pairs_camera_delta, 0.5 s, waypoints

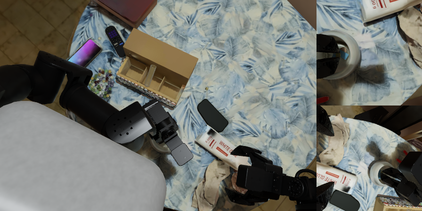R 201 190 712, -41 7 91, 21 -96 17, 92. L 28 113 855, 11 34 93, -84 54 -10, 7. Camera 917, 0 -18 -98

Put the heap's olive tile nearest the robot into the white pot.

R: position x=+0 y=+0 z=+0 rotation rx=+0.0 ry=+0.9 rz=-0.1 grip=-1 | L: position x=+2 y=+0 z=+0 rotation rx=-0.3 ry=+0.1 rz=-0.1 grip=+15
